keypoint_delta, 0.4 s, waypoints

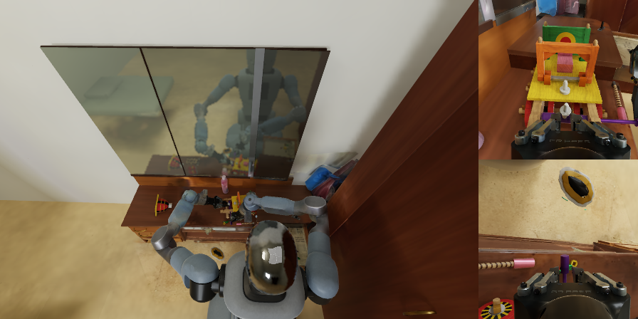R -55 1275 549, -45 89 0, -89 -45 -11, 20. L -80 1266 670, 84 54 9, 13 -3 -99, 16. Camera 1340, 0 75 66, 100 0 0

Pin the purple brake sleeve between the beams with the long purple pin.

R503504475493495536487487538 L497500501498501518501499487
